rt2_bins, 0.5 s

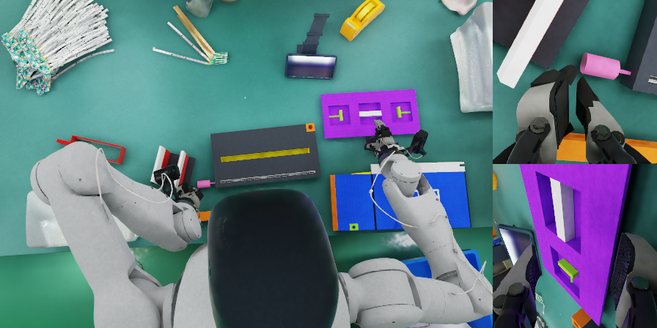R 429 -411 47, 76 0 -65, -65 1 -76, 61. L 270 179 71, 48 -2 -88, 27 -95 18, 0. Camera 147 17 1279, 16 -1 -99, -6 -100 0

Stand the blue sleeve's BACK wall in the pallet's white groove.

0 118 128 127 128 142 128 119 128 128 128 128 128 128 255
